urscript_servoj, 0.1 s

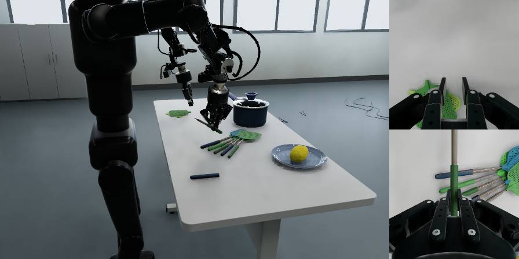R joints 96 -13 -39 72 -121 4 36, 368 -104 95, -1 26 -97, 95 31 8, 13. L joints -91 40 46 -91 -131 19 -15, 355 316 77, 25 -5 -97, -29 -96 -3, 28. Camera 69 -1220 509, 18 92 -35, 98 -19 0
servoj([1.6788, -0.2313, -0.6867, 1.2515, -2.1094, 0.0727, 0.6370]) # right
rq_move(217) # right
servoj([-1.5841, 0.6954, 0.7990, -1.5925, -2.2885, 0.3236, -0.2625]) # left
rq_move(175) # left

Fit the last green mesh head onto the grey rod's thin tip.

servoj([1.7149, -0.2366, -0.7182, 1.2518, -2.0945, 0.0535, 0.6527]) # right
rq_move(255) # right
servoj([-1.5576, 0.7479, 0.8027, -1.5452, -2.3233, 0.3140, -0.2428]) # left
rq_move(173) # left
